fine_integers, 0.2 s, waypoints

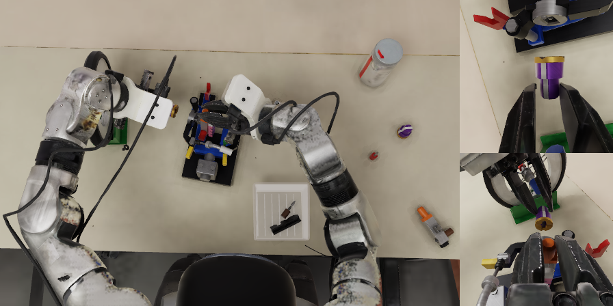R 343 60 136, 23 89 -40, 94 -31 -13, 12. L 362 143 99, 20 -48 -86, -88 30 -37, 15. Camera 72 8 938, 25 1 -97, 5 -100 0
34277,6018,13603,-17918,-11924,-10550,1175,36219,14316,9927,16178,-24494,8023,1544

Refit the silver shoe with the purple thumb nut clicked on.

34275,6012,13602,-17894,-11922,-10575,0,36229,14292,9915,16179,-24474,8011,0
